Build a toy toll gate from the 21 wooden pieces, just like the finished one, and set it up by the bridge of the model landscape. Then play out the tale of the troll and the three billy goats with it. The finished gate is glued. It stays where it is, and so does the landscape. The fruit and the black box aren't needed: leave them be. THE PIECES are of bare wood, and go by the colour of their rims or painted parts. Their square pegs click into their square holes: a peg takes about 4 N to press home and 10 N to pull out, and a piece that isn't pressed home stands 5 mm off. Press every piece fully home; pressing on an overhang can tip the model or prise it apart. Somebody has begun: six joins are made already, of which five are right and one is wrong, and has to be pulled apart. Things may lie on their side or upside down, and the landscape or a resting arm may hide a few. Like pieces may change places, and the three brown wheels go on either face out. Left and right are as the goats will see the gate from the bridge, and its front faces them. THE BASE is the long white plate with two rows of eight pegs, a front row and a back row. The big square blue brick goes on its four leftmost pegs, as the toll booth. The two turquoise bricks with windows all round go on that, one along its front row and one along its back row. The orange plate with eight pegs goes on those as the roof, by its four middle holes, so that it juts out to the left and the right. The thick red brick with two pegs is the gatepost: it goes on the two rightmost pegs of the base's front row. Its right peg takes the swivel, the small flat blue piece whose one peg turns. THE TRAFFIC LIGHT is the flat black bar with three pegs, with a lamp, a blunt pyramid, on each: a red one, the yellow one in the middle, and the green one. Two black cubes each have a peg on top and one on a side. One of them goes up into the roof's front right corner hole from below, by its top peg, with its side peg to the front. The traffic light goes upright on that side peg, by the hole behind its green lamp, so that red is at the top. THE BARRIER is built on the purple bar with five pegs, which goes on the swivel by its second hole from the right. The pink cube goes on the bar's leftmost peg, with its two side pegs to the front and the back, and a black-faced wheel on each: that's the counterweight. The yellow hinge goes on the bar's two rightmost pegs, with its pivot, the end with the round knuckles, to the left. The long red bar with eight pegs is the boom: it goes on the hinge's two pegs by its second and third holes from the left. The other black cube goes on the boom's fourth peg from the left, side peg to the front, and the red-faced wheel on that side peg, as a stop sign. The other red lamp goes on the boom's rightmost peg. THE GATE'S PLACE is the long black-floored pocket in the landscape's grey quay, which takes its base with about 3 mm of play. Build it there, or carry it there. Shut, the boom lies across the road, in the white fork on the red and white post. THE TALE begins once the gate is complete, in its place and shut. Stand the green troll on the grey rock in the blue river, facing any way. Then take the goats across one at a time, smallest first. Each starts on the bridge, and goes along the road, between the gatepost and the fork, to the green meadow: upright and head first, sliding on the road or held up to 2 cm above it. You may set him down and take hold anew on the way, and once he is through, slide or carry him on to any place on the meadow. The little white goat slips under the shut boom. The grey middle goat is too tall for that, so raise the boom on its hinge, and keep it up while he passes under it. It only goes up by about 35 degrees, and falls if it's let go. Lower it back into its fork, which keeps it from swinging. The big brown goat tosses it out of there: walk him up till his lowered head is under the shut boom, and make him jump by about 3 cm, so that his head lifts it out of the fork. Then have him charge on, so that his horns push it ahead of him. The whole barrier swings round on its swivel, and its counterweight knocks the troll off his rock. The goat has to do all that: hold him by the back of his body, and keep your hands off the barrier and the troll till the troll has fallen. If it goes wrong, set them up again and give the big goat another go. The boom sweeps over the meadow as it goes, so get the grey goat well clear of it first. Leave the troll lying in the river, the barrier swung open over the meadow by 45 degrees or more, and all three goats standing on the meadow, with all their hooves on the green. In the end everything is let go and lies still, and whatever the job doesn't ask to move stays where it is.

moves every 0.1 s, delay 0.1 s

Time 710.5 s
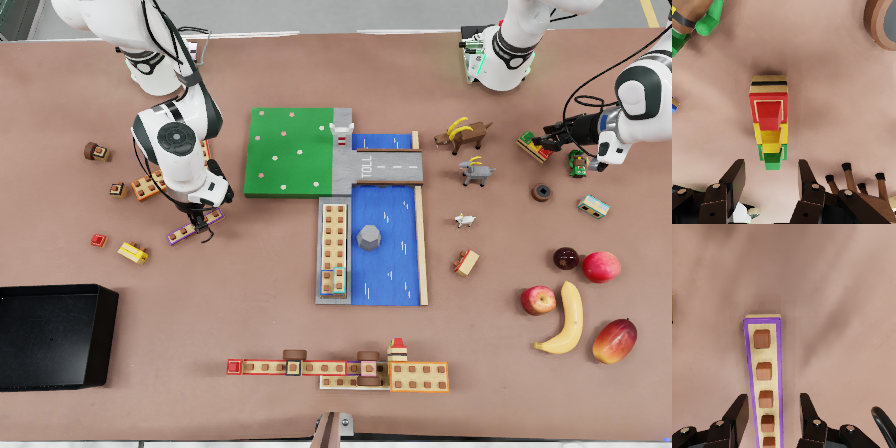C571 R405751335480597486553498415046e392607425 L639745395460583539427497432048e632596438

R498455511 L485485460499499497500
R496458510 L478490458499500497500
R494460509 L472494456499499497500
R493462507 L468498453499498497500
